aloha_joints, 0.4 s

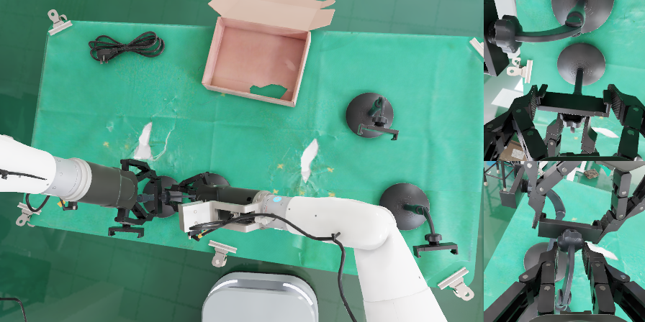R joints 79 -65 -51 52 -62 -67 -14, 426 102 197, 7 90 -43, 97 3 22, 28. L joints -127 77 113 -32 56 90 160, 422 135 195, -14 -19 -97, 99 3 -15, 75. Camera 454 -192 969, 6 18 -98, 2 -98 -18
[-2.214, 1.350, 1.980, -0.566, 0.969, 1.570, 2.790, 0.75, 1.373, -1.127, -0.897, 0.900, -1.082, -1.167, -0.252, 0.27]

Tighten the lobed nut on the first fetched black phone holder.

[-2.214, 1.350, 1.980, -0.566, 0.969, 1.570, 2.790, 0.56, 1.511, -1.241, -0.937, 0.582, -1.051, -1.355, -0.201, 0.14]
